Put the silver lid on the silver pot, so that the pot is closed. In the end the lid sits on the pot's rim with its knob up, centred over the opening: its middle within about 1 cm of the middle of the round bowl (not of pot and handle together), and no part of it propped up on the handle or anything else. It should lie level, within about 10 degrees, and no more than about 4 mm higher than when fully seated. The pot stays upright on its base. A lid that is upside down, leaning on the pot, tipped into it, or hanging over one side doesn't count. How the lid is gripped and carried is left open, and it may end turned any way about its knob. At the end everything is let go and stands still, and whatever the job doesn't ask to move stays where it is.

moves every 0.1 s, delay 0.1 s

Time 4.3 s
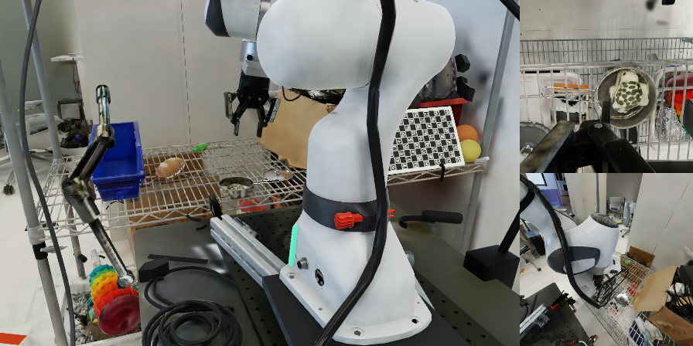C522 R494576501486598488407483467059e523436419

R524530543503497496492
R524530544504498496492
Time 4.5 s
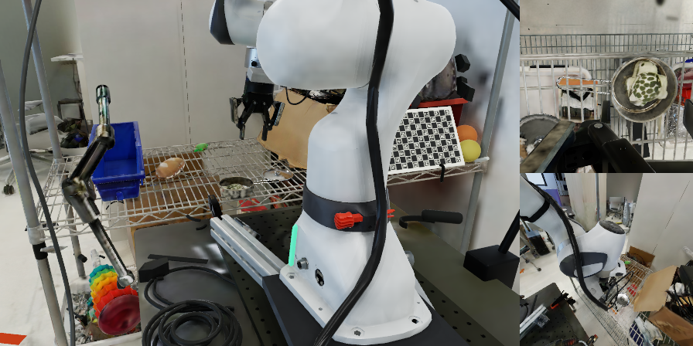C522 R497580506488599489407485467058e522439424

R524530544504498496494
R523530544504498496500
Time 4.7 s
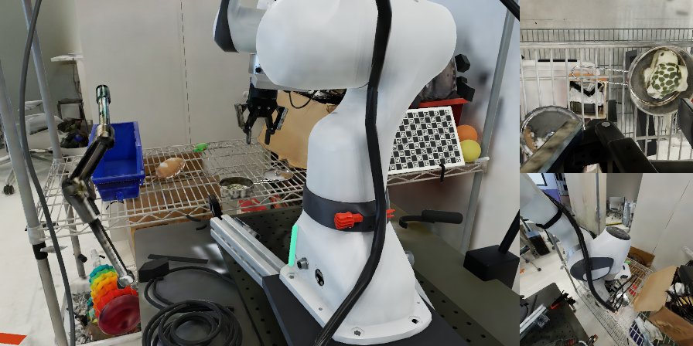C522 R500584512489599491407487466050e521442429

R523530544503498495500
R522530544503498495500
